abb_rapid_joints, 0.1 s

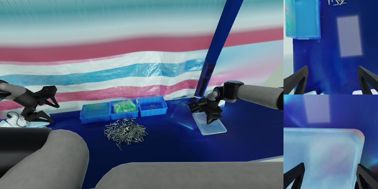R joints -43 46 -61 -79 -18 12 -64, 489 -270 15, -8 1 -100, 98 16 -8, 74. L joints 19 112 6 -98 40 -22 -64, 416 426 150, 5 -46 -88, -99 -11 0, 73. Torso joints 658. Base. Camera 63 62 618, 70 0 -71, -1 -100 0
T_ROB_R: MoveAbsJ [-42.9,46.3,-61.4,-78.6,-18.3,11.9,-63.6], vmax, fine, tool0;
T_ROB_R: g_MoveTo 73.9;
T_ROB_L: MoveAbsJ [19.2,112.0,6.2,-98.3,40.0,-21.6,-64.1], vmax, fine, tool0;
T_ROB_L: g_MoveTo 73.1;
Set_torso [658.2];
Set_base [0.0,0.0,0.0];

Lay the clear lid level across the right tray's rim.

T_ROB_R: MoveAbsJ [-42.8,47.6,-62.0,-80.0,-17.2,12.8,-62.9], vmax, fine, tool0;
T_ROB_R: g_MoveTo 74.4;
T_ROB_L: g_MoveTo 73.8;
